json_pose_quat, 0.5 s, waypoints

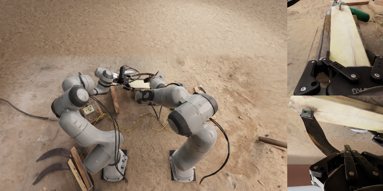R 585 -11 236, 73 19 -65, -25 97 0, 0. L 592 120 122, 1 -84 -55, -100 -2 0, 86. Camera -136 10 1220, 49 2 -87, 1 -100 -2
{"right": {"position": [0.585, -0.011, 0.236], "rotation": [0.414, -0.114, 0.902, 0.053], "gripper": 0.000}, "left": {"position": [0.592, 0.120, 0.122], "rotation": [0.335, 0.628, -0.616, 0.338], "gripper": 0.086}}

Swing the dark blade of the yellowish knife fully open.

{"right": {"position": [0.590, -0.077, 0.280], "rotation": [0.429, -0.090, 0.898, 0.041]}, "left": {"position": [0.589, 0.120, 0.119], "rotation": [0.336, 0.625, -0.618, 0.338], "gripper": 0.045}}
